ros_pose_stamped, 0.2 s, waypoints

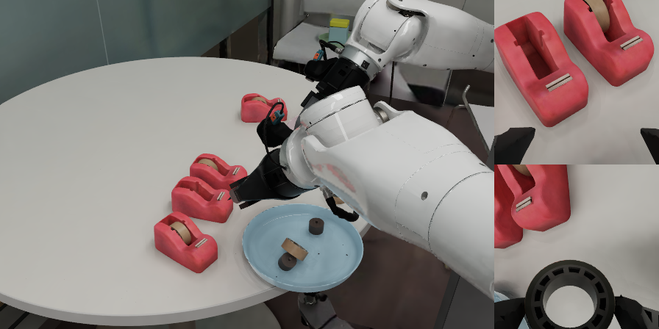R 352 -60 74, 45 56 -69, -13 -73 -67, 41. L 386 109 79, 58 -39 -71, -56 -83 0, 56. Camera 192 712 562, 26 -78 -57, -95 -32 0
right_pose: {position: {x: 0.3517, y: -0.0603, z: 0.0741}, orientation: {x: -0.909, y: 0.144, z: -0.192, w: 0.341}}
right_gripper: {position: 0.0411}
left_pose: {position: {x: 0.3861, y: 0.1094, z: 0.0791}, orientation: {x: 0.885, y: -0.268, z: 0.364, w: 0.112}}
left_gripper: {position: 0.0562}

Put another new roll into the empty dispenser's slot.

right_pose: {position: {x: 0.3386, y: -0.0461, z: 0.0677}, orientation: {x: -0.868, y: 0.326, z: -0.063, w: 0.369}}
right_gripper: {position: 0.0000}
left_pose: {position: {x: 0.3807, y: 0.1169, z: 0.0809}, orientation: {x: 0.871, y: -0.340, z: 0.334, w: 0.123}}
left_gripper: {position: 0.0552}
